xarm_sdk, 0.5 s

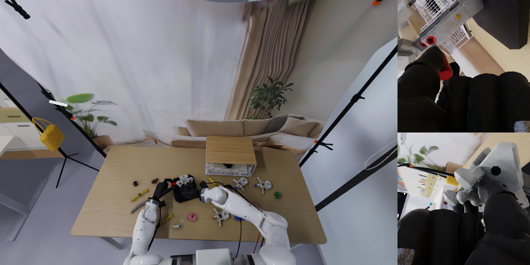R 489 105 176, 83 26 -49, 27 -96 -6, 16, tips 5 -132 205, 13 -150 194, -20 -127 106, -7 -125 94, 13 -116 90. L 520 193 117, 27 -96 1, 96 27 -1, 14, tips -11 141 204, 5 157 195, -19 130 105, -5 128 94, 12 123 87. Camera -52 61 1270, 67 -4 -74, -5 -100 1
right.set_servo_cartesian([489.2, 105.4, 176.2, -172.5, -60.1, 9.0])
right.set_gripper_position(140)
right.move_thumb(5.0, -131.8, 204.5)
right.move_index(12.8, -150.1, 194.4)
right.move_middle(-20.2, -127.4, 106.3)
right.move_ring(-6.6, -125.1, 94.3)
right.move_little(13.5, -116.0, 89.7)
left.set_servo_cartesian([519.8, 193.2, 116.7, -49.2, 89.0, -123.8])
left.set_gripper_position(133)
left.move_thumb(-10.7, 140.9, 203.8)
left.move_index(5.4, 157.1, 195.2)
left.move_middle(-19.2, 129.8, 105.3)
left.move_ring(-4.6, 128.4, 93.9)
left.move_little(12.0, 122.6, 87.5)

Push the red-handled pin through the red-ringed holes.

right.set_servo_cartesian([489.7, 105.6, 160.5, -172.7, -60.0, 9.1])
right.set_gripper_position(0)
right.move_thumb(4.5, -131.9, 204.7)
right.move_index(12.8, -150.2, 194.5)
left.set_gripper_position(25)
left.move_thumb(-10.9, 141.0, 203.8)
left.move_index(5.3, 157.4, 195.4)
